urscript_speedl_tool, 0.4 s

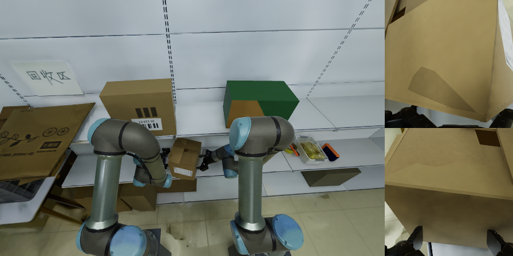R 40 979 579, -62 76 17, 19 -7 98, 88. L -166 974 613, 46 75 47, -15 59 -80, 87. Camera 1123, 0 72 69, 100 1 0

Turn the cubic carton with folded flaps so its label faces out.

speedl(in_tool([0.001, 0.038, 0.005, 0.17, 0.02, -0.19]), a=5) # right
rq_move(0) # right
speedl(in_tool([0.000, 0.011, -0.008, 0.09, -0.17, -0.19]), a=5) # left
rq_move(2) # left
